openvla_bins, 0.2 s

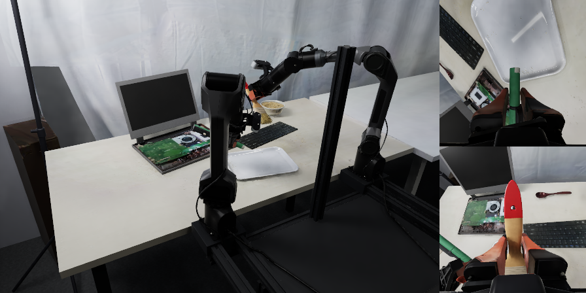R 129 -192 1268, -56 45 70, 73 -13 67, 25. L 50 -20 1185, 1 63 78, -17 77 -62, 18. Camera 665, 0 -88 -48

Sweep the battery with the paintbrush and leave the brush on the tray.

132 157 129 120 118 86 0 96 120 135 128 95 102 0
